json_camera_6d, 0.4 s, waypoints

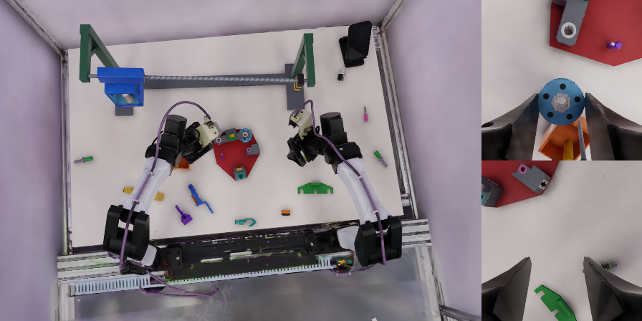R 171 -35 1296, -62 -14 77, 63 -68 39, 57. L -137 -49 1343, 51 -18 84, 50 85 -12, 45. Camera 1391, 1 -19 -98
{"right": {"position": [0.171, -0.035, 1.296], "rotation": [-0.467, -0.725, -0.507, 0.628, -0.675, 0.387], "gripper": 0.057}, "left": {"position": [-0.137, -0.049, 1.343], "rotation": [0.699, -0.486, -0.524, 0.505, 0.855, -0.119], "gripper": 0.045}}

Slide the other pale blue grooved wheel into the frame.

{"right": {"position": [0.228, -0.016, 1.256], "rotation": [-0.153, -0.844, -0.514, 0.769, -0.428, 0.475], "gripper": 0.056}, "left": {"position": [-0.123, -0.060, 1.366], "rotation": [0.698, -0.460, -0.548, 0.471, 0.872, -0.133], "gripper": 0.000}}
